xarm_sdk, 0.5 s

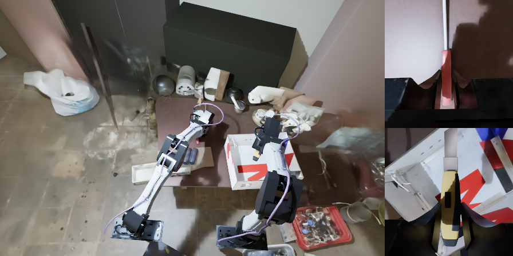R 388 -315 205, 53 -25 -81, -43 -90 -1, 30. L 547 -3 18, 53 16 -83, 22 -97 -5, 16. Camera -98 7 1093, 54 1 -84, 7 -100 3
right.set_servo_cartesian([387.7, -315.4, 204.8, -179.6, -35.6, -25.7])
right.set_gripper_position(298)
left.set_servo_cartesian([546.8, -3.5, 18.3, -176.8, -33.8, 11.2])
left.set_gripper_position(159)

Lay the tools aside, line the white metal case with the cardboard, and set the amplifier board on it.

right.set_servo_cartesian([400.4, -299.7, 205.3, -179.6, -35.7, -23.4])
right.set_gripper_position(0)
left.set_servo_cartesian([546.8, -4.9, 52.9, -178.7, -34.4, 9.1])
left.set_gripper_position(317)
